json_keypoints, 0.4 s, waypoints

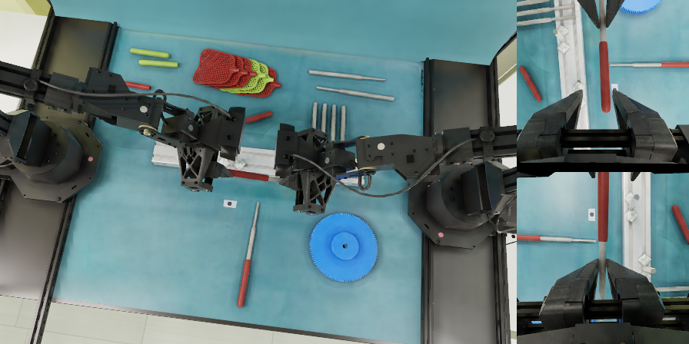R -29 -67 165, -1 54 -84, 100 2 0, 8. L -16 41 186, -4 -55 -84, -100 6 0, 35. Camera -239 -27 897, 29 2 -96, 11 -99 1
{"right": {"points": [-27.1, -132.6, 265.4, -42.6, -67.6, 164.8, -14.5, -67.1, 164.7]}, "left": {"points": [-11.5, 107.2, 286.7, -43.3, 43.1, 186.5, 11.6, 39.7, 186.3]}}

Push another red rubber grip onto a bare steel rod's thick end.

{"right": {"points": [-43.2, -131.0, 226.7, -77.7, -74.9, 125.9, -59.4, -66.8, 126.1]}, "left": {"points": [79.6, 229.0, 273.0, 60.5, 163.7, 172.3, 99.5, 161.3, 174.0]}}
